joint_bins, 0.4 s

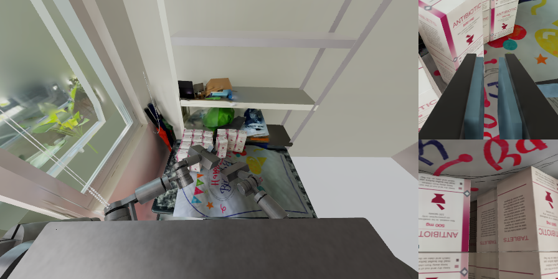R joints 116 -114 74 46 -12 -30 -1, 533 -114 91, 67 37 -65, -48 88 1, 67. L joints -109 -107 149 -68 19 39 -33, 544 -37 234, 64 -55 -53, -65 -76 0, 6. Torso joints 14. Base. Camera 70 1 840, 69 -1 -72, -1 -100 0

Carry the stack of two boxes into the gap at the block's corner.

128 128 128 128 128 128 128 206 128 128 128 128 128 128 128 18 128 141 138 124
